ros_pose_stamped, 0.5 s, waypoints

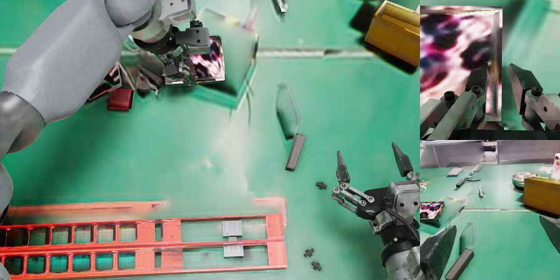R 428 -221 168, 96 13 -25, 15 -99 4, 88. L 632 65 33, 3 -35 -94, -100 -9 0, 23. Camera 116 32 991, 37 0 -93, 0 -100 0
right_pose: {position: {x: 0.4277, y: -0.2209, z: 0.1678}, orientation: {x: -0.787, y: -0.071, z: -0.612, w: 0.029}}
right_gripper: {position: 0.0882}
left_pose: {position: {x: 0.6322, y: 0.0653, z: 0.0326}, orientation: {x: 0.726, y: -0.664, z: 0.130, w: 0.120}}
left_gripper: {position: 0.0230}

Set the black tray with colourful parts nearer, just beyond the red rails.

left_pose: {position: {x: 0.6313, y: 0.0650, z: 0.0231}, orientation: {x: 0.727, y: -0.664, z: 0.127, w: 0.116}}
left_gripper: {position: 0.0000}
